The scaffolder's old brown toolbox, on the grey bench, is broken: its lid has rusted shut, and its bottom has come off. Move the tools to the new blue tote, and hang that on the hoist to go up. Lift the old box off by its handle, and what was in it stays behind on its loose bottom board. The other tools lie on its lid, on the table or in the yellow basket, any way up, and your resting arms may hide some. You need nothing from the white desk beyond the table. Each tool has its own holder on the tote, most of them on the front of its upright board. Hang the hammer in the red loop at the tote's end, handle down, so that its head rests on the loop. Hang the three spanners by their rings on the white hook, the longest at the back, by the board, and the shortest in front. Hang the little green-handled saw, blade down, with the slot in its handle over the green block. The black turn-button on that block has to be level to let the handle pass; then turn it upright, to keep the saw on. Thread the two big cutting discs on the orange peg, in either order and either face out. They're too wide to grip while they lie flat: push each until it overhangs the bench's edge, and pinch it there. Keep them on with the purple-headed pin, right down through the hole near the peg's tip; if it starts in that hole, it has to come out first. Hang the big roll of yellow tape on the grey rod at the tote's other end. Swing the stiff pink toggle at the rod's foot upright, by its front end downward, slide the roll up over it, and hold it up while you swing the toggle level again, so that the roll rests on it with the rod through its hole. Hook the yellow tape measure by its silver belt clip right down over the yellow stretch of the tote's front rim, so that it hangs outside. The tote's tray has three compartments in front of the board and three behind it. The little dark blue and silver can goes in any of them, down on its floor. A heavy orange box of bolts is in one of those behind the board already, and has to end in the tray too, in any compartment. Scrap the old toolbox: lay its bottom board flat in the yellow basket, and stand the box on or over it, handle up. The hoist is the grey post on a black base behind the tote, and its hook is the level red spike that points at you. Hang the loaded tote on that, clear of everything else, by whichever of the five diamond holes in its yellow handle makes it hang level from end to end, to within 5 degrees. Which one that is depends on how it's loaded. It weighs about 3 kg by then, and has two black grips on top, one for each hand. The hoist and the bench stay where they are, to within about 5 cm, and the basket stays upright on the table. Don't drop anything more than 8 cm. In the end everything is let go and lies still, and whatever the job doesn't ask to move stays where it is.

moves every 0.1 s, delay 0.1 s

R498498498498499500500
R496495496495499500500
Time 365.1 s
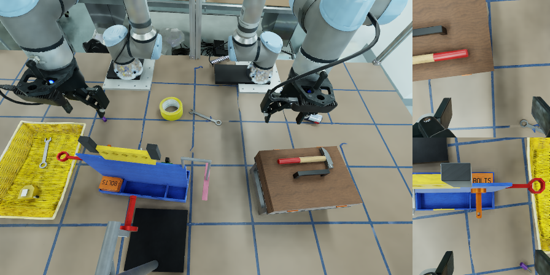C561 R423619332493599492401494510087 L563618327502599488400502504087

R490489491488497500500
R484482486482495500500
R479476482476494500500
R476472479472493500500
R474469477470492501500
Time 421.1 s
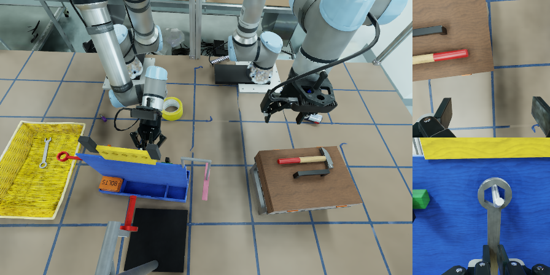C561 R456665317490546412401500511013 L563618327502599488400502504087

R499500490494500501490
R499500491496500501490
R499500492496500501490
R499500492496500501490
R499500492496500500490
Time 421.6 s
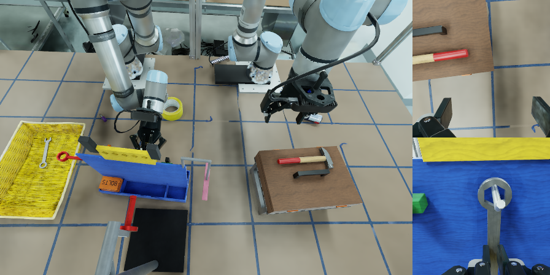C561 R456665314490541409401500511013 L563618327502599488400502504087

R499499493496500500490
R499499493496500500490
R499500494497500500490
R499500494497500501490
R499500495497500501490
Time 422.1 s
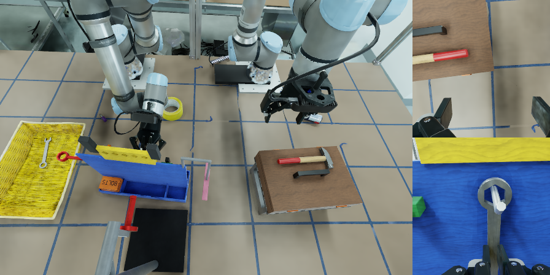C561 R456665312490537408401500511013 L563618327502599488400502504087

R499500495497500501490
R499500495497500501490
R500500495497500500490
R500500496
R500501496497500500490
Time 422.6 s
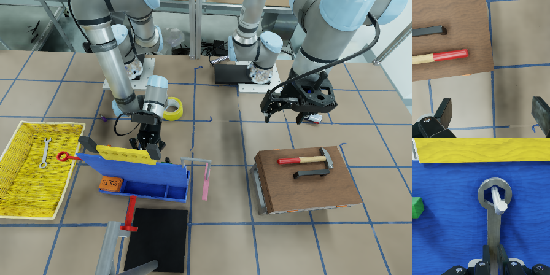C561 R455666311489535407401500511013 L563618327502599488400502504087

R500501496
R499502497497500501490
R499502497497500501490
R499502497497500501490
R500502498
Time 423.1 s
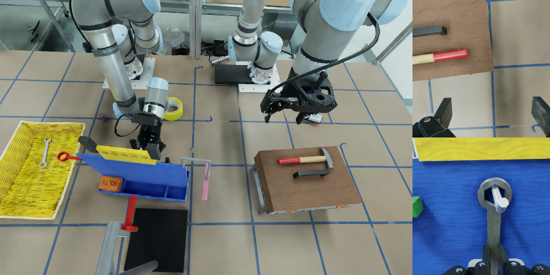C561 R455666310489532406401500511013 L563618327502599488400502504087

R500501498
hold
hold
hold
hold
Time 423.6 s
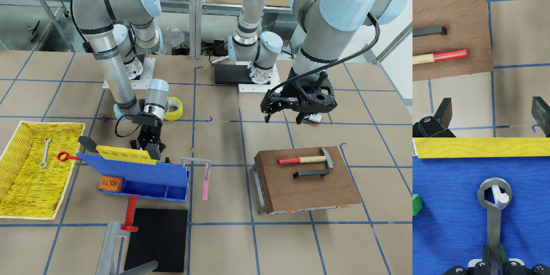C561 R455667310489531405401500511013 L563618327502599488400502504087

hold
R500499500500499500533
R500499501500500500533
R500499501500500500533
R499499501500500500533
R501482518500500500524
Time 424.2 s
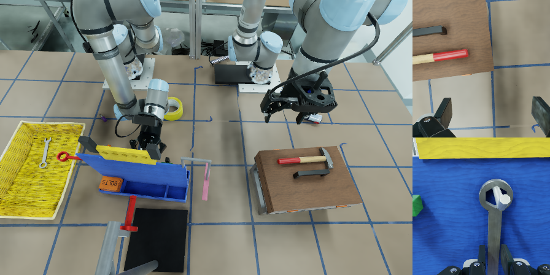C561 R455667310489530405401499511028 L563618327502599488400502504087

R503465535500500500510
R503466534
R503473528
R502483518
R501491510
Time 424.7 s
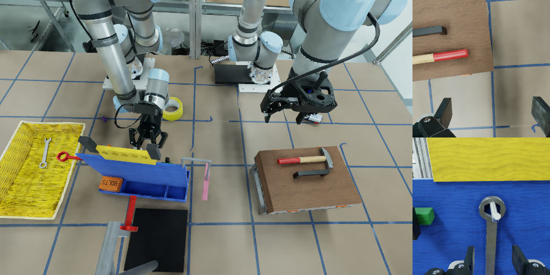C561 R456659316489530405401499511045 L563618327502599488400502504087

R501496505
R500498503
R500499502
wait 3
R496494505503499499505
R492489509505498499505
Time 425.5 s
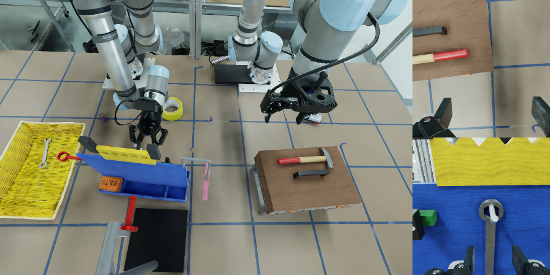C561 R456658318489530405401499511045 L563618327502599488400502504087

R481475520513496499505
R471463530519494499505
R461452540525492499500
R455445547528491499500
R452442552531491499500
